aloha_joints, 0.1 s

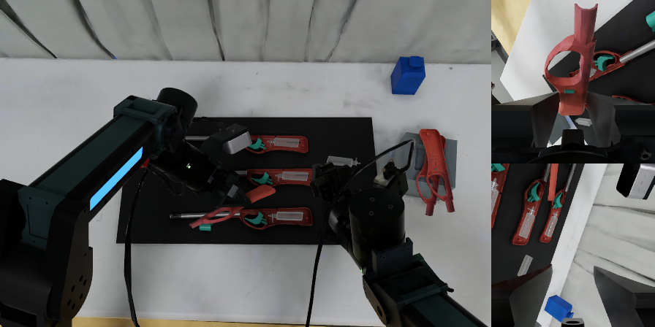R joints 21 91 35 23 -1 81, 386 -96 165, 77 32 -56, 45 34 82, 46. L joints -14 132 93 -54 45 24, 368 30 106, -22 -68 -70, 52 53 -67, 29. Camera 140 -6 853, 36 4 -93, 4 -100 -2
[-0.253, 2.303, 1.622, -0.949, 0.793, 0.426, 0.34, 0.368, 1.583, 0.606, 0.397, -0.024, 1.414, 0.54]

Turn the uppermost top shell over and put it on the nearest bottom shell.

[-0.366, 2.264, 1.499, -0.648, 0.650, 0.647, 0.22, 0.225, 1.609, 0.790, 0.046, -0.041, 0.935, 0.56]
